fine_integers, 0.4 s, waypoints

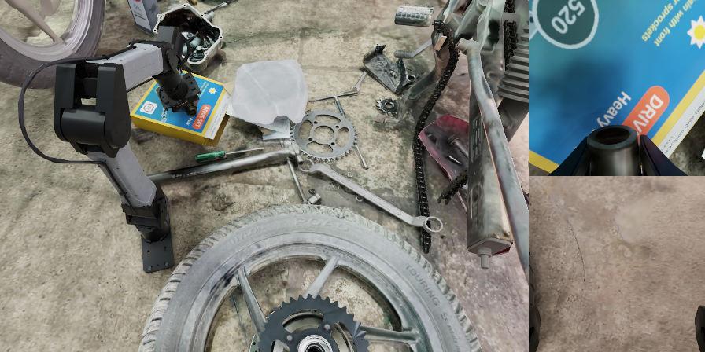R 273 -449 309, 49 -2 -87, -3 -100 1, 98. L 137 717 93, 17 30 -94, 96 17 23, 30. Camera 184 6 779, 12 53 -84, 97 -24 -1
27318,-44938,30855,30235,-350,8005,9813,13657,71666,9347,-19187,-23587,-5340,3045

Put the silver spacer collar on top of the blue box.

27325,-44935,30876,30233,-358,8022,9820,12967,72031,7843,-18643,-23919,-5324,0
